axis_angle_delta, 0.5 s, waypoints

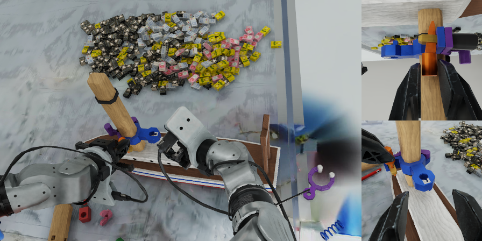R 354 7 124, 48 81 -33, 86 -51 0, 43. L 338 98 128, 77 -7 -63, 11 99 3, 15. Camera 0 -198 717, 53 25 -81, 14 -97 -21

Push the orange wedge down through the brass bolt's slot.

right position: 0.0 0.0 0.0; rotation: -0.88 0.04 0.48 0.1; gripper: 4.4
left position: -0.8 0.0 -1.5; rotation: 0.28 0.92 -0.27 3.9; gripper: 0.0
